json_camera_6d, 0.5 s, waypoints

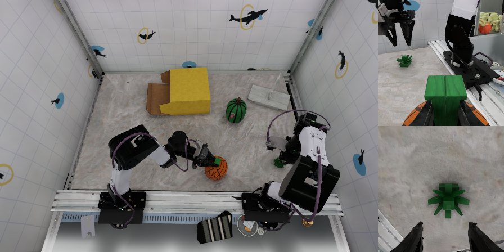R 410 137 899, 2 52 85, 44 -77 46, 43. L 112 152 865, 93 33 -14, -36 81 -46, 18. Camera 946, -3 -50 -87
{"right": {"position": [0.410, 0.137, 0.899], "rotation": [-0.900, -0.364, 0.239, 0.435, -0.773, 0.462], "gripper": 0.043}, "left": {"position": [0.112, 0.152, 0.865], "rotation": [0.041, -0.476, -0.878, -0.356, 0.815, -0.458], "gripper": 0.018}}

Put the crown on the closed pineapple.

{"right": {"position": [0.419, 0.146, 0.933], "rotation": [-0.900, -0.365, 0.240, 0.435, -0.795, 0.423], "gripper": 0.044}, "left": {"position": [0.112, 0.143, 0.873], "rotation": [0.038, -0.477, -0.878, -0.472, 0.766, -0.437], "gripper": 0.000}}
